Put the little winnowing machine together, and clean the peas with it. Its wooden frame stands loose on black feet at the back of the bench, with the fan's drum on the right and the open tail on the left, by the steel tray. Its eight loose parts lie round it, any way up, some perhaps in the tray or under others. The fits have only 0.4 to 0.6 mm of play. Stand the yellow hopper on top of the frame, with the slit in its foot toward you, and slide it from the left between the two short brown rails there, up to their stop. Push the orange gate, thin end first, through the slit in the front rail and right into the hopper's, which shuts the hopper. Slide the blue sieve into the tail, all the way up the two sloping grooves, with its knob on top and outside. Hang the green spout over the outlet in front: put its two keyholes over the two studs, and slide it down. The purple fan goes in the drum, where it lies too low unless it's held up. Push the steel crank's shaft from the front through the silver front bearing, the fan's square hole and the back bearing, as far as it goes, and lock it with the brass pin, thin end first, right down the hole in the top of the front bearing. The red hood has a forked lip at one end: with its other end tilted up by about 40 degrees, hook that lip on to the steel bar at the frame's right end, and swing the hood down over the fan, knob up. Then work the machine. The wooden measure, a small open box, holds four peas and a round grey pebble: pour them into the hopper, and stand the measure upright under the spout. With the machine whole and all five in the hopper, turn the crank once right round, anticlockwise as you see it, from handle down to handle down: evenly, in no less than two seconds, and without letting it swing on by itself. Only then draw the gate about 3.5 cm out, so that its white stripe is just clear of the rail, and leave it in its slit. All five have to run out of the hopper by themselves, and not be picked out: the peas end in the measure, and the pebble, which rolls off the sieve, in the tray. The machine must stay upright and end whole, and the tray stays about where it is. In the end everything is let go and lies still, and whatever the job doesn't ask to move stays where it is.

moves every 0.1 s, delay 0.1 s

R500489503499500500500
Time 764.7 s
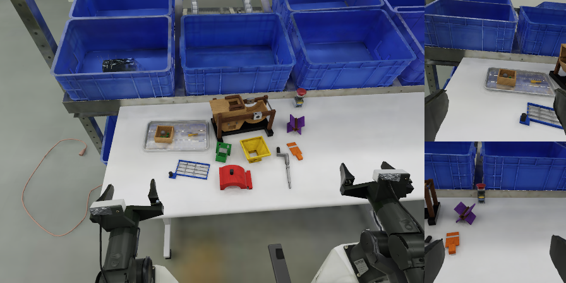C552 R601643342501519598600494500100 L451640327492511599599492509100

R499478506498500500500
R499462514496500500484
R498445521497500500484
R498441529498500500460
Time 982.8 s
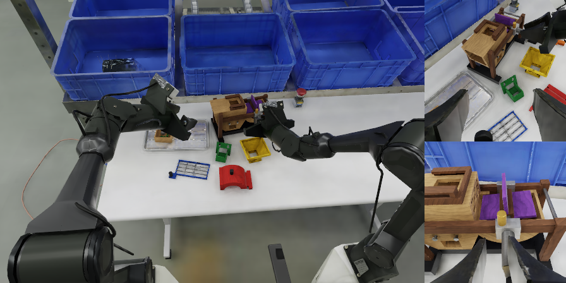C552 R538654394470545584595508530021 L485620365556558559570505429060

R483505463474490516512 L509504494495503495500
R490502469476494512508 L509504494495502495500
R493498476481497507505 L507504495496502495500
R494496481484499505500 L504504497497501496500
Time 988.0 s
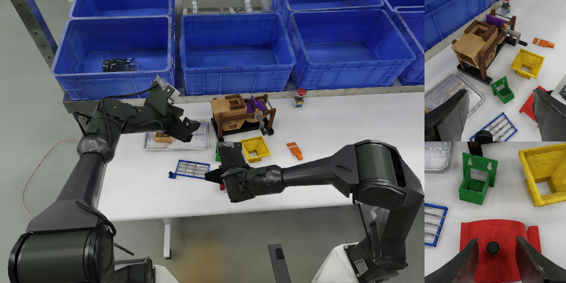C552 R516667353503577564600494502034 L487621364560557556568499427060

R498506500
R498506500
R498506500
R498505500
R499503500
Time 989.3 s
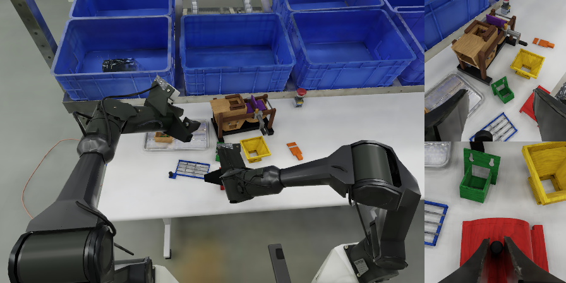C552 R516669353503577564600494503012 L487621364560557556568499427060

R500499500500500500489
R501489500
R501479500
R509468500501501502490
R516460500501502505490
R525457498498502507490
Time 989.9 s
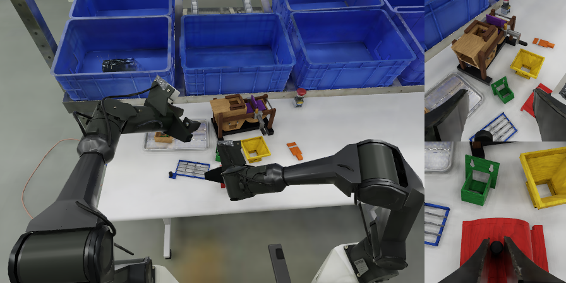C552 R516664353502577564600494504012 L487621364560557556568499427060

R532459495495501507490
R530464498487500508490
R524468502482499509490
R516468516480498512490
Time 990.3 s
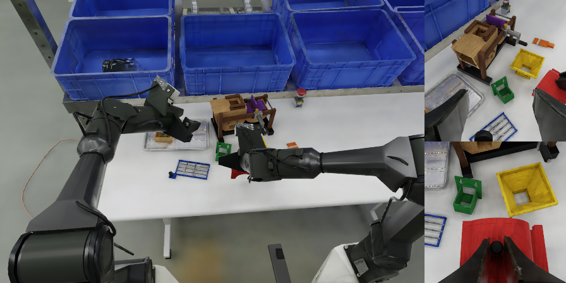C552 R526651354497581558600503501012 L487621364560557556568499427060

R507464528481497517490
R503459538485495522490
R500456542489493525490
R498452545495490529490
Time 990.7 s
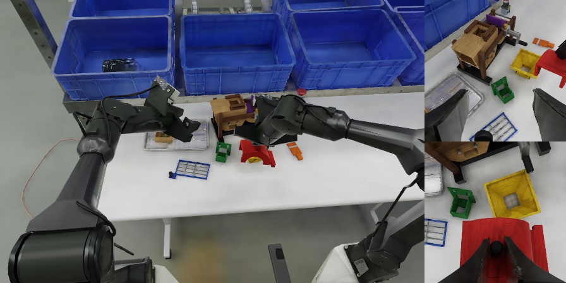C552 R533641363487591539599516497012 L487621364560557556568499427060

R496448548501488532490
R499443554509488534490
R501436561516488536490
R509440566520493533490
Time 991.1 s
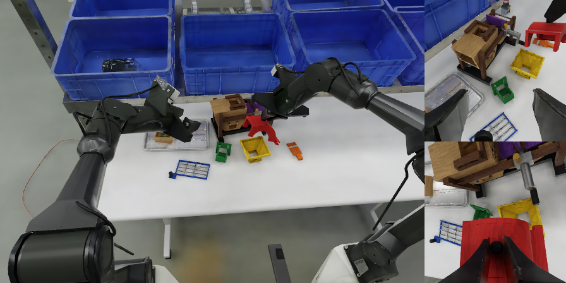C552 R539630378460586531591540505012 L487621364560557556568499427060

R516446569521498529490
R515465569517504522490
R512478568513507517490
R502489564509507514490
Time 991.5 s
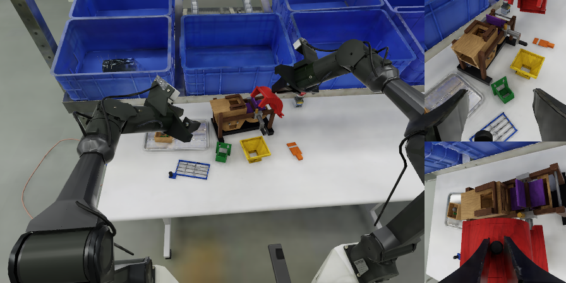C552 R547622396442572538581556516012 L487621364560557556568499427060

R495493559508506512490
R490493549509505512490
R488490541510505512490
R489489528509505512490
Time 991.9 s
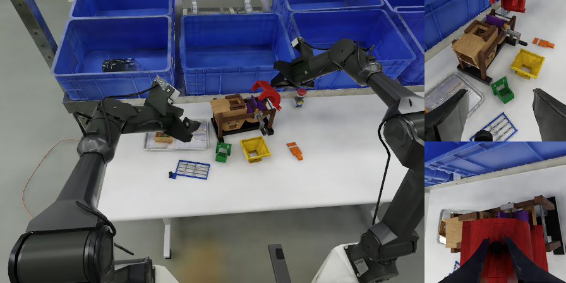C552 R549630411442571540581557515012 L487621364560557556568499427060

R490488518507505511490
R491482513506505511490
R492478511506505511490
R492477511506505511490
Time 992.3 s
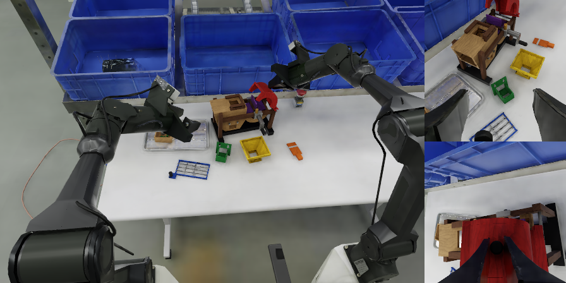C552 R548633413441570540580558515012 L487621364560557556568499427060

R492478511506505510490
R492477511506506510490
R492477511506506510490
R492478510505505510490
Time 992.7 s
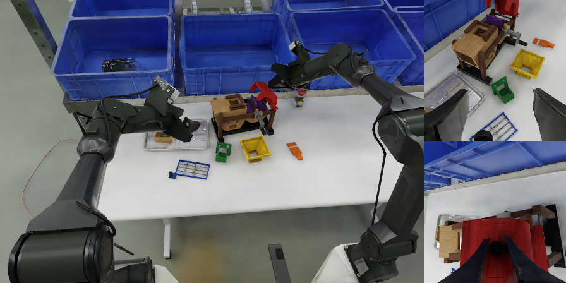C552 R548633414441569542580559515012 L487621364560557556568499427060

R492480506504503508490
R493484503503501506490
R495488501502501504490
R497491500
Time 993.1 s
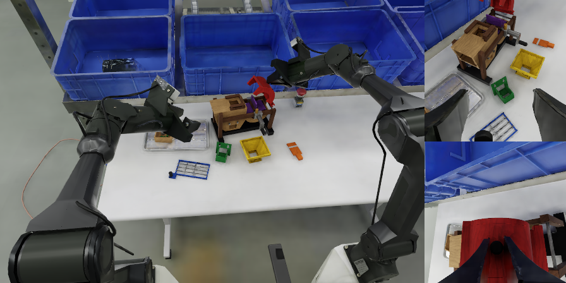C552 R547630416439564546576563514012 L487621364560557556568499427060

R498494500
R499497499
hold
hold
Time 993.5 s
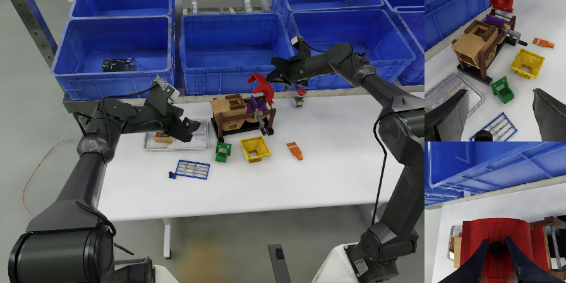C552 R546629416438563547575564514012 L487621364560557556568499427060

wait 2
R499501500
R499501500501500500490
R499504500
R499507500
R500510499
R500510499
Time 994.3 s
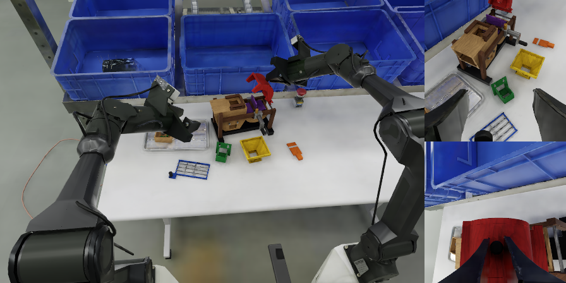C552 R546629416437562548575564515012 L487621364560557556568499427060

R501508499
R501507500
R501506500
R501505499
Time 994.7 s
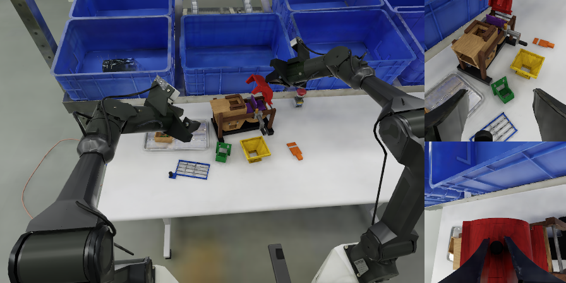C552 R546630416437562548575564515012 L487621364560557556568499427060

R501505499
R501506499
R501505499
R501504499
R501503500
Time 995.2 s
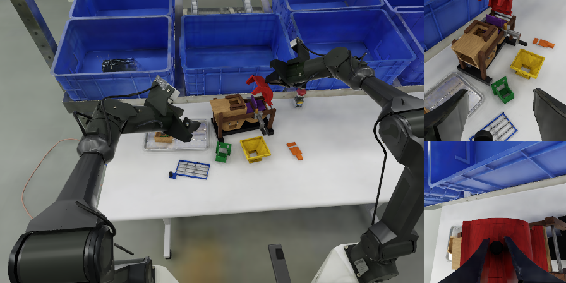C552 R546630416438562548575564515012 L487621364560557556568499427060

hold
hold
hold
R501504500
R501508500499500501490
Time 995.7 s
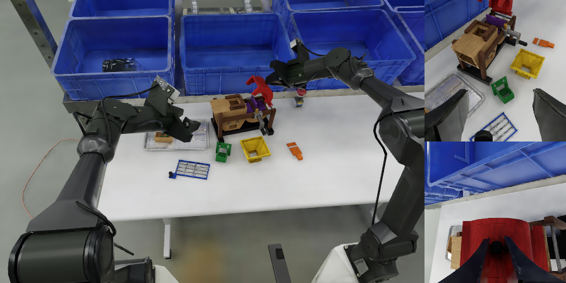C552 R546631416438562547575564515012 L487621364560557556568499427060

R501509500
R501508500
R502507501
R502507501
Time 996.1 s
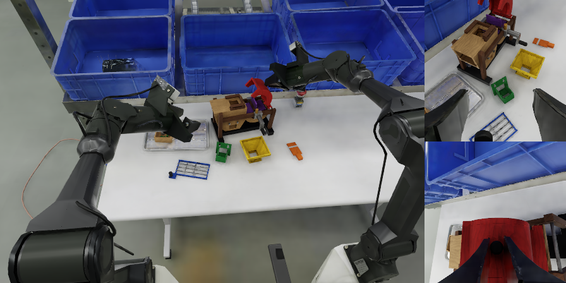C552 R546633416437562547575565515012 L487621364560557556568499427060

R502505501
R502504501
R502503501
R502503501
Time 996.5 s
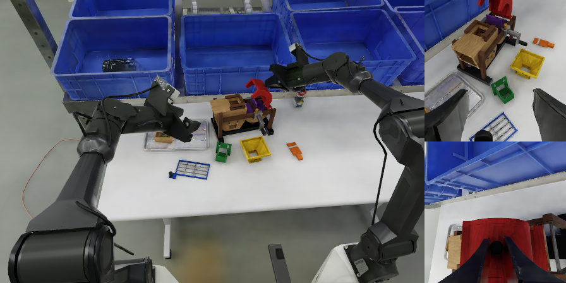C552 R546633416437561547575565515012 L487621364560557556568499427060

R502503501
R501503501
R500502500
R500502500
R500502500
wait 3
R499501501
R499501503
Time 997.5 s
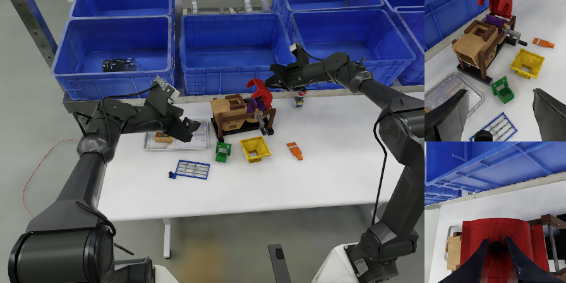C552 R546634416437561548575565515012 L487621364560557556568499427060

R499501504
R499500503
R499498502
R499496503
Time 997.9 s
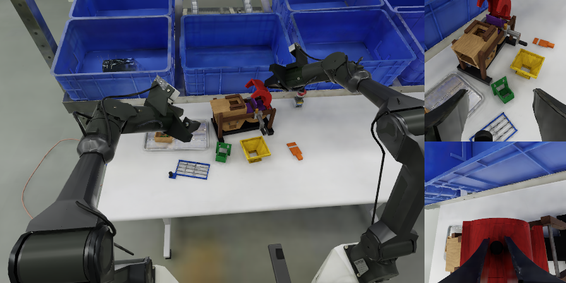C552 R546635417437562547574565514012 L487621364560557556568499427060

R500497501502500499490
R501498500503500500490
R502499499505500500490
R503500497506500500490
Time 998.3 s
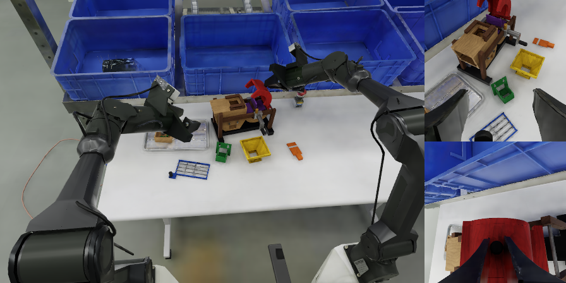C552 R546635417436562546574565515012 L487621364560557556568499427060

R503500498505501500490
R503500498504501500490
R503499499503501500490
R503499500
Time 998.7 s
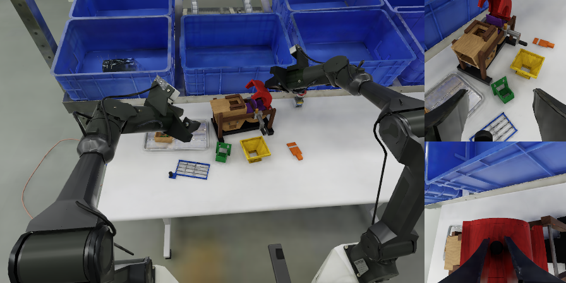C552 R546635416436559548574565518012 L487621364560557556568499427060

R503499500
R503499500
R503499500
R502499500
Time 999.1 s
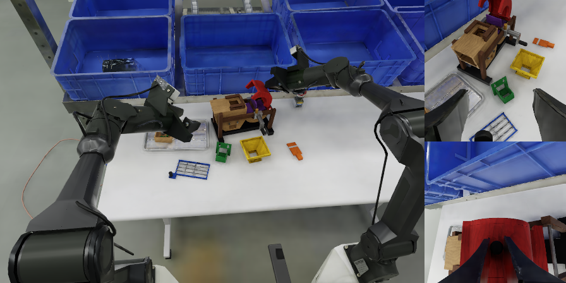C552 R546635416435559549573565518012 L487621364560557556568499427060

R502499500
hold
hold
R499497500
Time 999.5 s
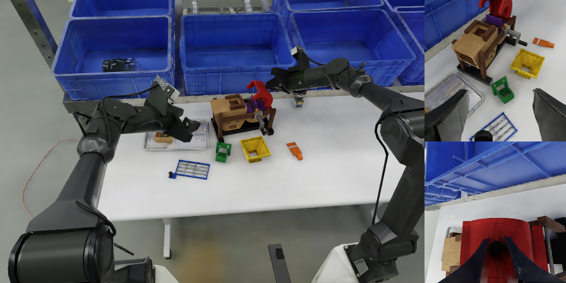C552 R547636416436559550574565518012 L487621364560557556568499427060

R499497500
R499497500
R500497500
R501496500
R501497500
R501498500
R502499501
R502499501
R503500501
R503500501
R503502501
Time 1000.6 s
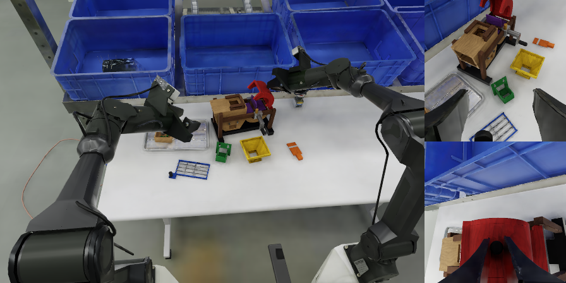C552 R548636416437559550574564518012 L487621364560557556568499427060

R503503501
R504504501
R504504502
R504504502
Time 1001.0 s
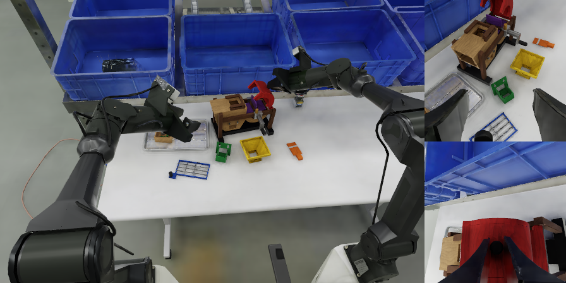C552 R548636416436559550574565519012 L487621364560557556568499427060

R504504502
R504504502
R504504502
R504504502
R503504501
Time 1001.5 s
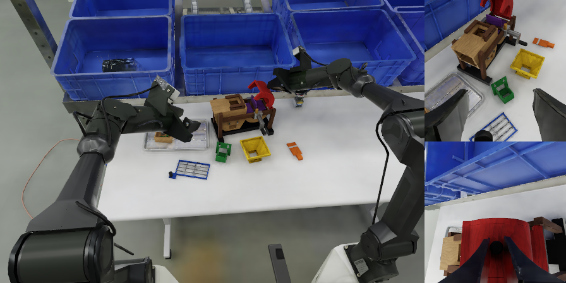C552 R548636416436558550574565519012 L487621364560557556568499427060

R503504501
R502503501
R502503501
R502503501
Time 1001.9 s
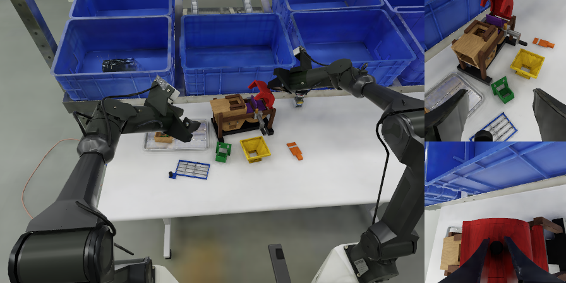C552 R549636416435558550573565519012 L487621364560557556568499427060

R502503501
R502502501
hold
R499499500
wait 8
R496500499501500497490
R494500499502501494490
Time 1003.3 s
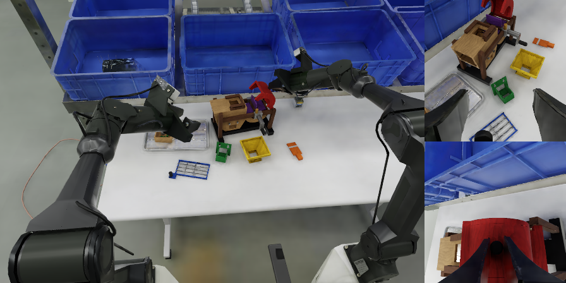C552 R549637417436559550574565518011 L487621364560557556568499427060

R492501498502501491490
R491501498503501489490
R490502498504500487490
R488502498504500484490
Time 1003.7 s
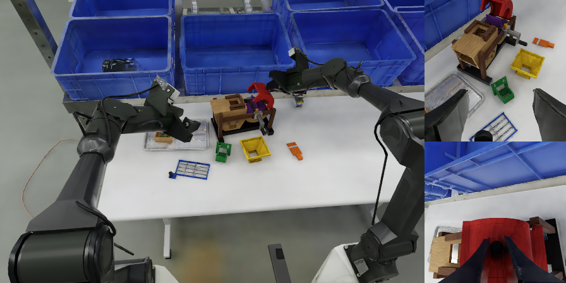C552 R547637416442563552580557520011 L487621364560557556568499427060

R488503498505501483490
R487503498505501482490
R488505498505501482490
R488505498505501482490
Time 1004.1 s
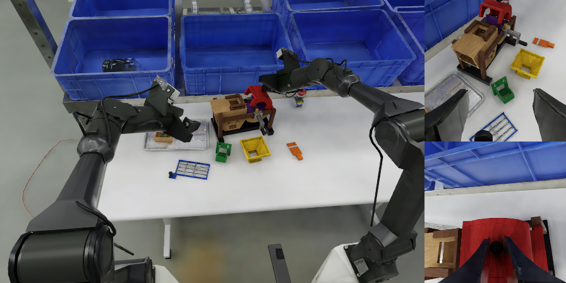C552 R544639415455571554589540523011 L487621364560557556568499427060

R489505499505501483490
R489506498505501484490
R491505499505500485490
R492505499504500487490
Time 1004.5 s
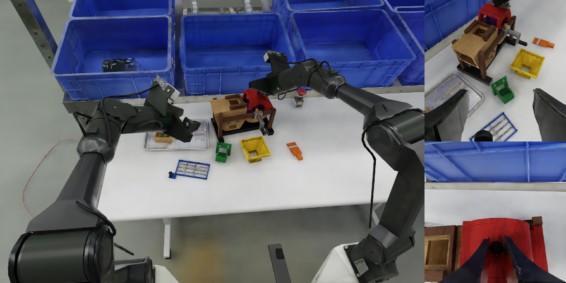C552 R540640414468575558595522523012 L487621364560557556568499427060

R493504499504500489490
R494504499503500490490
R495504499503500490490
R495503500503500491490
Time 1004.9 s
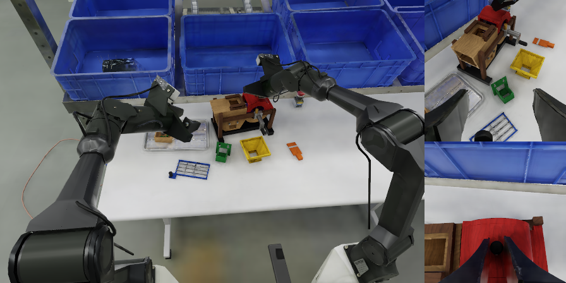C552 R539642414476576560597512524012 L487621364560557556568499427060

R496503500503499491490
R496503500503499491490
R495504500503499491490
R496505500503498491490
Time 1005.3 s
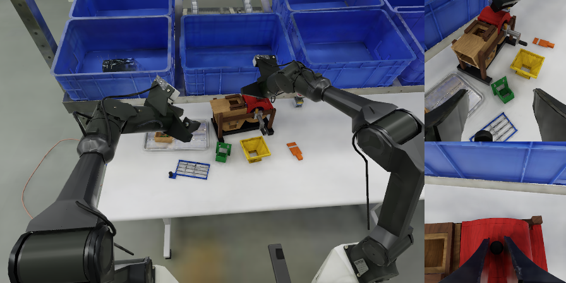C552 R538642414481577561597507522012 L487621364560557556568499427060

R497504500503498492490
R497504500503497492490
R497504501503496493490
R497504501503496493490
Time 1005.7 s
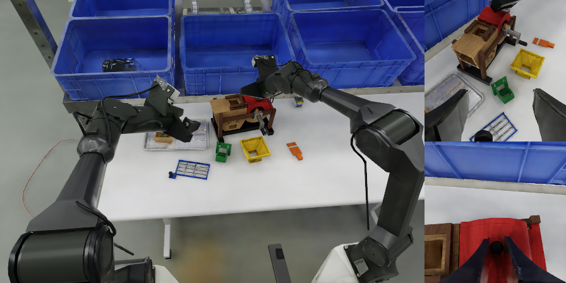C552 R538642414484577562598505520012 L487621364560557556568499427060

R497504501502496493490
R497504500502496494490
R497504501502496495490
R499501501501498498490
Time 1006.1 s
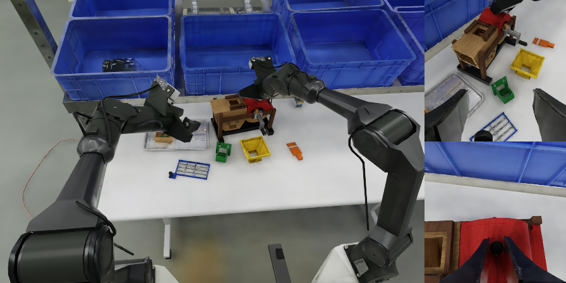C552 R537643414486577562597499523012 L487621364560557556568499427060

hold
hold
R500500501501500500515 L504511503493497502500
R500500501501500500515 L508522505487494503500
R500500501500500500512 L509539511479485507500
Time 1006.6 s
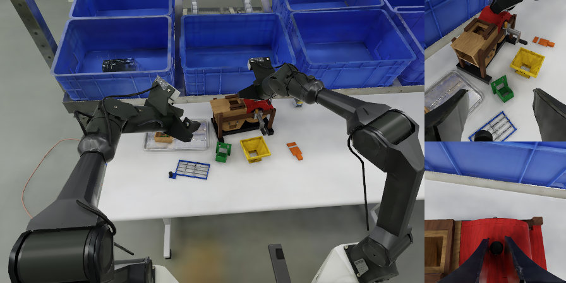C552 R537644414486577562597497525018 L487622364559559554569497428060

R501496500 L508551516475478510500
R502494500500502503500 L509555522478472512500
R502494500500502503500 L510554527483469513500
R503488493499502502500 L518550527491473513500
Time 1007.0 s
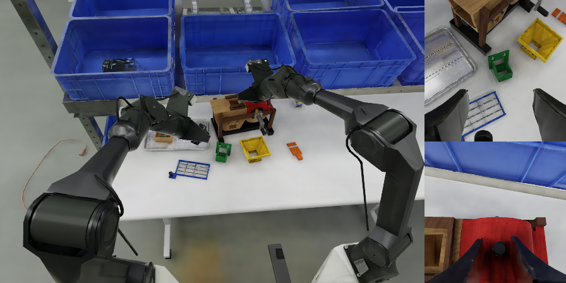C552 R536645414486577562596496526025 L492640367541580544584486447060

R504481486499502502500 L525546525497477511500
R505479478497497501500 L529542520502484509500
R504480472495492499500 L531538518505489507500
R506484463492479499518 L528530515506494506500
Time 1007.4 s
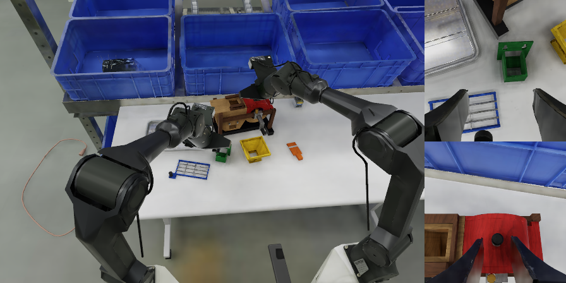C552 R537640410485577561596498527025 L500660370519590539596492472060

R510485457491469499518 L525524512507498505500
R519482457494466501528 L518513510507501503500
R524478459498467504519 L515506508507503502500
R528476463503472507510 L510496508507504502500
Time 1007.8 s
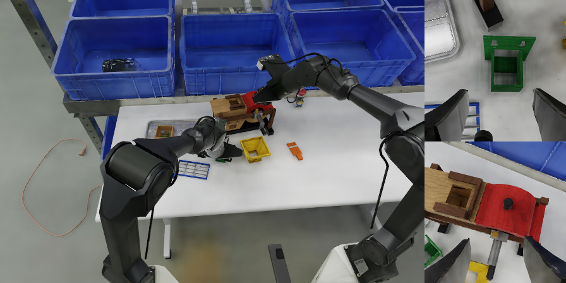C552 R542633398468581548584501555054 L506673371511592538598497479060

R529476465506475510500 L507490509508505501500
R529480468508481511500 L504486510508505501500
R530484471508486512500 L503485510508505501500
R526491475507492511500 L503485509508505501500
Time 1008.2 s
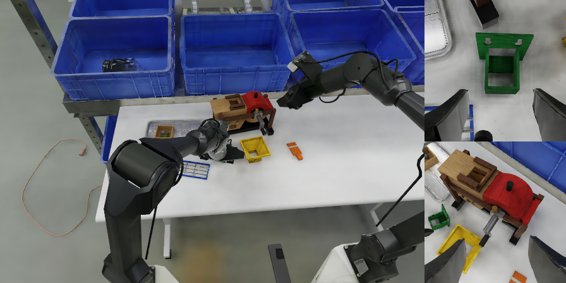C552 R555624388450574546567499574059 L507675371511592538598497479060

R522496479505496510500 L503485509508505501500
R515501484501499509500 L503487508507504500500
R510504488498500508500 L502489505505503500500
R501505492496500508500 L501492503503501500500
